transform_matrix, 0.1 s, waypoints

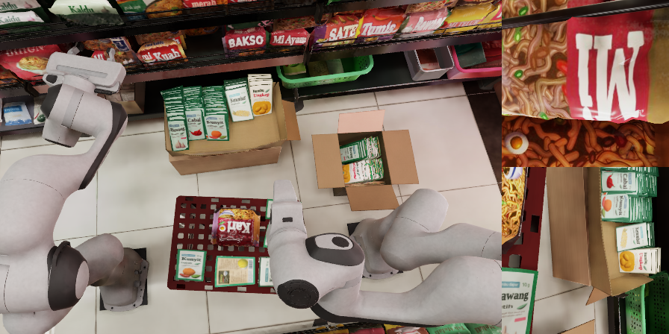R 88 -91 463, 66 -5 -75, 75 -4 67, 76. L 577 362 502, 95 -31 0, 31 95 -1, 77. Camera -33 -3 1273, 28 -3 -96, -12 -99 0
right matrix: 0.059 0.746 0.664 0.088 0.998 -0.039 -0.045 -0.091 -0.007 0.665 -0.747 0.463; gripper: 0.076
left matrix: -0.005 0.312 0.950 0.577 -0.008 0.950 -0.312 0.362 -1.000 -0.010 -0.003 0.502; gripper: 0.077

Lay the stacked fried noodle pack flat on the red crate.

right matrix: 0.008 0.772 0.635 0.104 0.999 -0.027 0.020 -0.142 0.033 0.635 -0.772 0.481; gripper: 0.077
left matrix: -0.005 0.362 0.932 0.560 0.002 0.932 -0.362 0.355 -1.000 0.000 -0.006 0.502; gripper: 0.078
